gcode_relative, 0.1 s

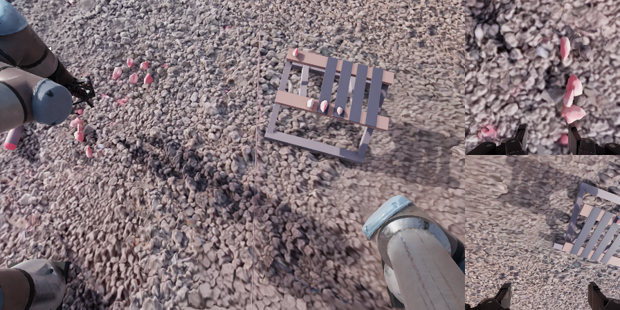R 380 -539 418, 47 2 -88, -2 100 1, 87. L 481 406 74, -1 0 -100, -34 94 0, 51. Camera 66 -5 764, 34 -2 -94, -3 -100 1

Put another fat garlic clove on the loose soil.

T1 G91 G1 X0.0 Y0.0 Z0.0 A0.0 B0.0 C0.0 S87.6
T2 G91 G1 X-0.7 Y0.5 Z-0.2
